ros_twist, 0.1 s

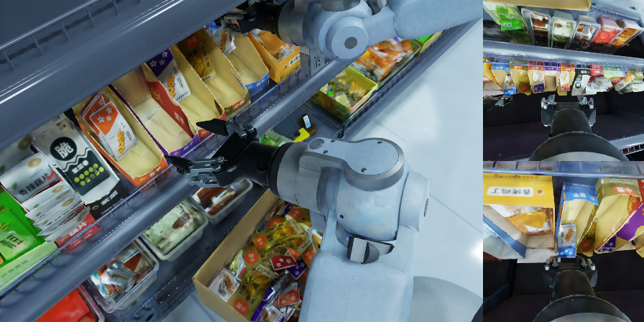R 750 -153 671, 94 5 -35, -5 100 2, 57. L 529 121 702, 90 22 -37, -22 98 5, 75. Camera 228 291 1179, 38 -37 -85, -69 -72 0

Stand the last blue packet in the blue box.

right_twist: {linear: {x: 0.066, y: -0.012, z: -0.025}, angular: {x: -0.14, y: 0.06, z: -0.64}}
right_gripper: {position: 0.052}
left_twist: {linear: {x: 0.000, y: 0.000, z: 0.000}, angular: {x: 0.00, y: 0.00, z: 0.00}}
left_gripper: {position: 0.075}
